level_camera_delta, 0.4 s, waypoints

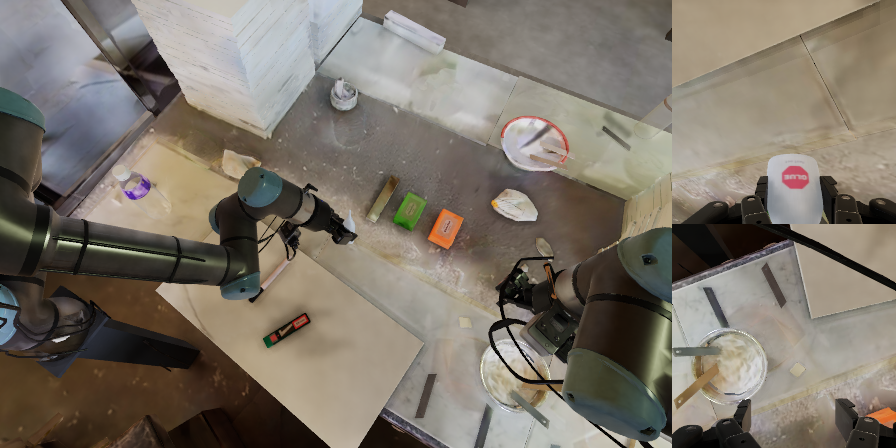R 319 634 105, 0 100 0, -64 0 76, 72. L 29 838 358, 59 81 5, -46 28 84, 46. Camera 907, 0 91 41, 100 0 0

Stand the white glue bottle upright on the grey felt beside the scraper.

R499500500500499500500 L517515662539493495460
